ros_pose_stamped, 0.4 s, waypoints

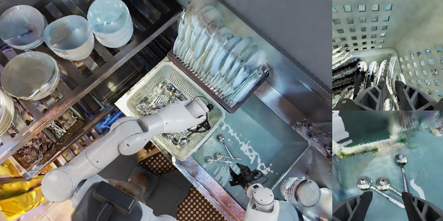R 352 -427 182, 38 45 -81, 77 -64 0, 41. L 497 -171 204, 12 -27 -95, -46 -87 19, 12. Camera 233 -88 1367, 19 9 -98, 45 -89 0
right_pose: {position: {x: 0.3524, y: -0.4267, z: 0.1816}, orientation: {x: -0.860, y: -0.404, z: -0.282, w: 0.131}}
right_gripper: {position: 0.0407}
left_pose: {position: {x: 0.4969, y: -0.1712, z: 0.2042}, orientation: {x: 0.962, y: -0.227, z: 0.092, w: 0.119}}
left_gripper: {position: 0.0125}

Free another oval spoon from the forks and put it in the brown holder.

right_pose: {position: {x: 0.3523, y: -0.4269, z: 0.1816}, orientation: {x: -0.860, y: -0.404, z: -0.282, w: 0.131}}
right_gripper: {position: 0.0401}
left_pose: {position: {x: 0.5000, y: -0.1754, z: 0.1946}, orientation: {x: 0.962, y: -0.227, z: 0.094, w: 0.119}}
left_gripper: {position: 0.0000}
